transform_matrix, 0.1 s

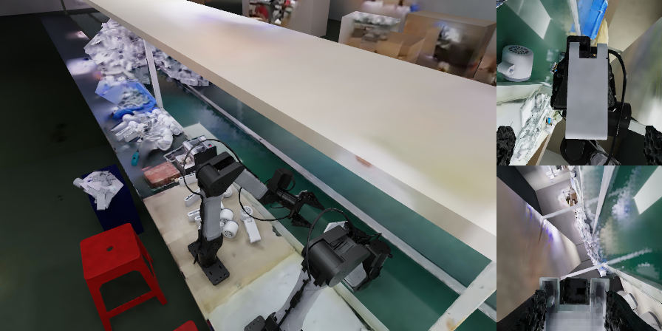R 428 -71 139, 50 86 -10, -33 8 -94, 40. L 369 16 159, 35 -91 -21, 35 -8 93, 88. Camera -238 -383 931, 47 63 -61, 80 -60 0
right matrix: 0.802 -0.335 0.495 0.428 -0.498 0.084 0.863 -0.071 -0.331 -0.939 -0.099 0.139; gripper: 0.040
left matrix: 0.867 0.350 0.354 0.369 0.405 -0.082 -0.911 0.016 -0.290 0.933 -0.213 0.159; gripper: 0.088

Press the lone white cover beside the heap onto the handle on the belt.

right matrix: 0.820 -0.310 0.481 0.426 -0.482 0.078 0.873 -0.067 -0.308 -0.948 -0.085 0.144; gripper: 0.000
left matrix: 0.890 0.315 0.330 0.366 0.370 -0.077 -0.926 0.012 -0.267 0.946 -0.185 0.168
